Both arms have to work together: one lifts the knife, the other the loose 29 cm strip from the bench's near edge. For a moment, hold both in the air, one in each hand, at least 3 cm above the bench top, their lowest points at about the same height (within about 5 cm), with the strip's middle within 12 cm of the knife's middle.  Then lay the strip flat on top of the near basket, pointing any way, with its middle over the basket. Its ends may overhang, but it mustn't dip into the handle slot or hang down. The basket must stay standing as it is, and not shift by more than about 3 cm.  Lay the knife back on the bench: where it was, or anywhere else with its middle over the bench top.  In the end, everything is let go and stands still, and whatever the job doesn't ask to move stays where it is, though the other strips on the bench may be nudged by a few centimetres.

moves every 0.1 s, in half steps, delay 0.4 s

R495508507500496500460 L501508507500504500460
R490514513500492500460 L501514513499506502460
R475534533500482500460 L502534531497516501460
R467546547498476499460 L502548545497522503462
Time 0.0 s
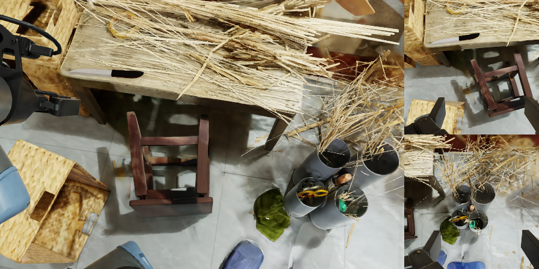C568 R611647288510588546597500477088 L431646326508588547598503478087

R448570569498464499463 L504574567496536505476
R442582579498456499474 L505588579495542507487
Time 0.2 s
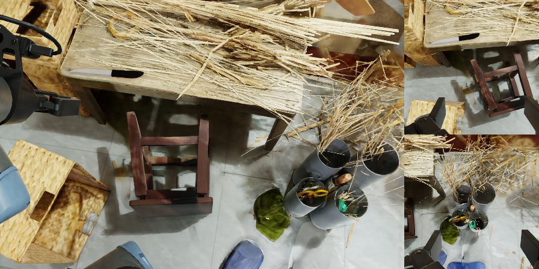C568 R611647288510588547598501479079 L431646326509588547597503477080

R432594591498450499488 L507602590493548506500
R432596592499448497500 L507604595493548506500
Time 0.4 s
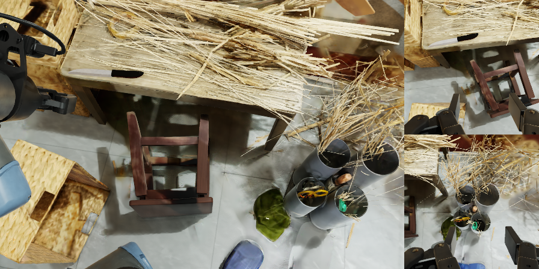C568 R609650291507588547599501484051 L431649329510588546596503473052

R429598593499448497500 L506606596493550506500
R429598593498448499500 L506608596492550508500
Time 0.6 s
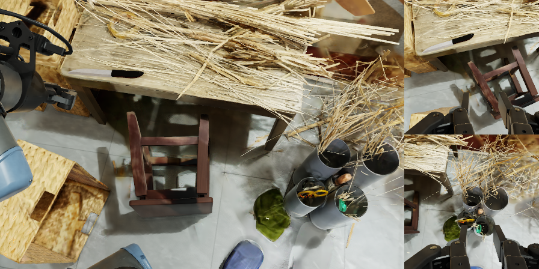C568 R604657297502588547600500495025 L432656335514589544592504462034

R429598593496448498500 L506606596492550508500
R429598593496448498500 L506606596494550508500
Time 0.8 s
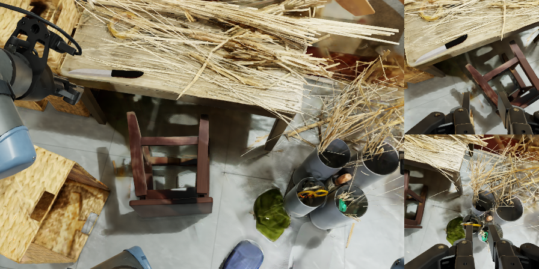C568 R598665306495588547599500511019 L432665343518590539586505448034

R428596595499448497500 L504604597495550507500
R430594596500448500500 L504606597493550506500
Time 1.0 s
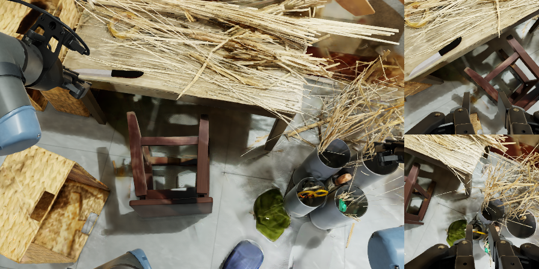C568 R592674314488588545596499528019 L433675352522591534576505436034

R430594596500448500500 L504606597493550506500
R429596593498448499500 L504608596493550506500
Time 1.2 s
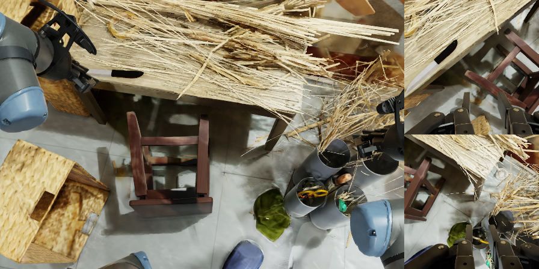C568 R585683323481589541590499543019 L433685361525593528565505424034

R429596593499448497500 L504606596493550506500
R429596593499448497500 L504606596492550508500
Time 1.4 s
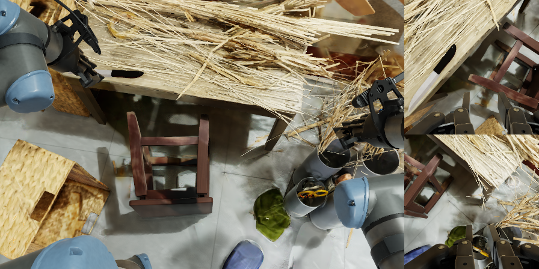C568 R579692331475589537582499557019 L433694369527594522552505415034

R430596596498448499500 L507606590495544507500
R429598593498448499500 L506606581495540507500
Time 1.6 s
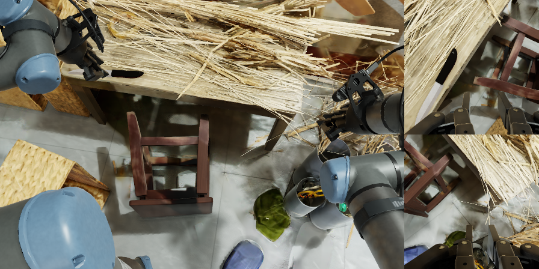C568 R573701340469589532571499570019 L434704378528595515538504408034

R432598591498452499500 L506594561497526503500
R435598585498454499500 L505582548497516501500
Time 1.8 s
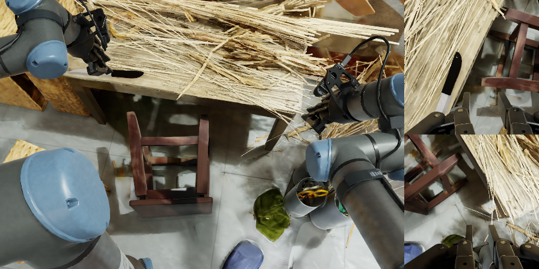C568 R566709348465590527559499581019 L434714387528596509523502403034

R450588570498470499500 L504556526
R461578555500480500500 L503536519
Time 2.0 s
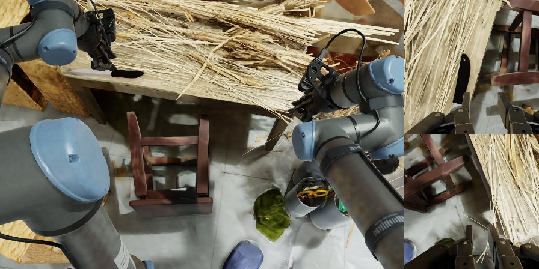C568 R560718357462590520545499589019 L435723395527596503509501400034

R478554532500494500500 L502516505
R484538521 L503508503
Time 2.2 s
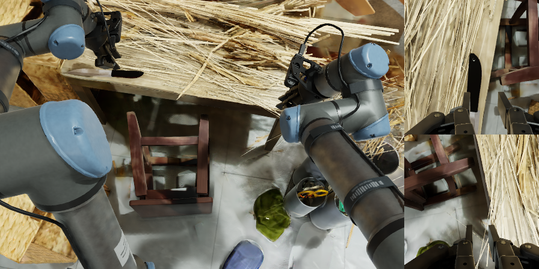C568 R554727365459590514531500595019 L435732401526597500501500400034

R492516508
R496508505
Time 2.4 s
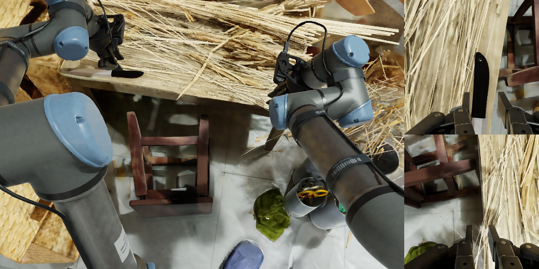C568 R550735372458591509522500598019 L435737403526597499499500400034

hold
hold
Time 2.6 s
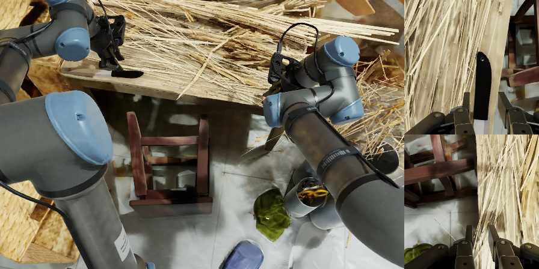C568 R548740374458590508520500598019 L435738403526597499499500400034

hold
hold
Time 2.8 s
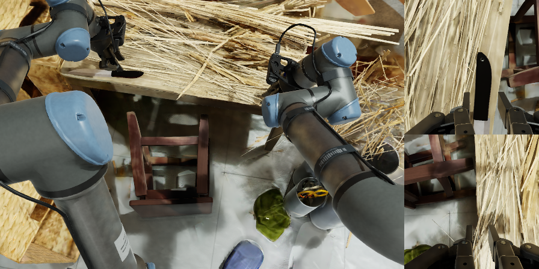C568 R547741375458590508520500598019 L436738403526597499499500400034

R502512501 L509508500500504500500
R502522501 L517514496500508500500
R504538500 L526526496500512500500
R507546499 L528532495499514502500
R507540499 L521536496499510502500
